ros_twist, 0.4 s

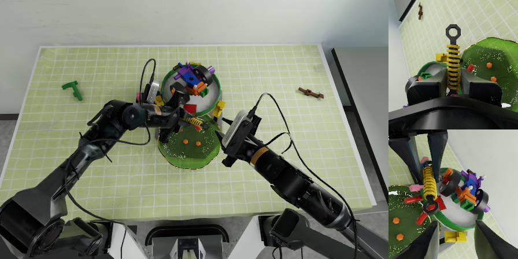R 248 -103 316, 76 47 -45, 64 -48 60, 32. L 299 -10 267, 29 -64 -71, -71 35 -61, 17. Camera -3 1 868, 41 -4 -91, -4 -100 3

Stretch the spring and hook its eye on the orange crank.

right_twist: {linear: {x: -0.017, y: 0.024, z: -0.018}, angular: {x: -0.09, y: 0.07, z: 0.12}}
right_gripper: {position: 0.033}
left_twist: {linear: {x: 0.000, y: 0.000, z: 0.000}, angular: {x: 0.00, y: 0.00, z: 0.00}}
left_gripper: {position: 0.000}
